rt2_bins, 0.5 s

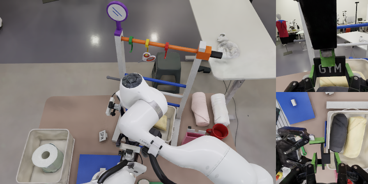R 409 3 339, 0 0 -100, 98 -18 0, 42. L 402 2 306, 98 -19 -1, -19 -98 0, 62. Camera 3 -10 1233, 55 0 -84, -1 -100 0

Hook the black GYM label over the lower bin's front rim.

0 128 128 120 128 128 128 144 128 128 128 128 128 128 191
